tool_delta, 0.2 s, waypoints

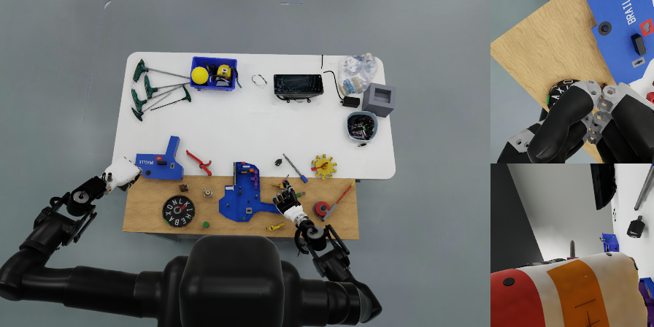R 157 1197 299, -6 -17 98, -22 96 15, 13, tips -40 132 182, -44 169 202, -46 125 145, -65 132 133, -87 137 128. L -385 1118 279, 18 98 -10, 53 -1 85, 0, tips 37 119 195, 39 156 206, 41 119 149, 61 124 139, 84 127 136. Camera 1306, 0 96 29, 100 0 0

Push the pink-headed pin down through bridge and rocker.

R500505512495515517487t500500500i500500500l500500500 L500500500500500500499t500500500i500500500m500500500
